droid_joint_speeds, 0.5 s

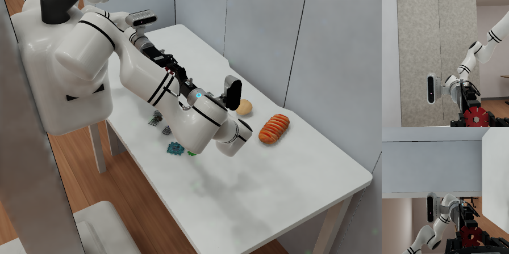R joints 36 85 24 54 6 74 -49, 282 -8 260, 0 100 0, 0 0 -100, 38. L joints -25 -98 122 50 30 81 -57, 281 8 259, 0 -100 0, -100 0 0, 39. Camera -185 -890 909, 39 65 -65, 86 -52 0

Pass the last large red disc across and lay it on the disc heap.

[0.00, -0.01, 0.00, -0.02, 0.00, 0.02, 0.00, 0.13, 0.00, 0.01, 0.00, -0.01, 0.00, 0.02, 0.00, 0.52]
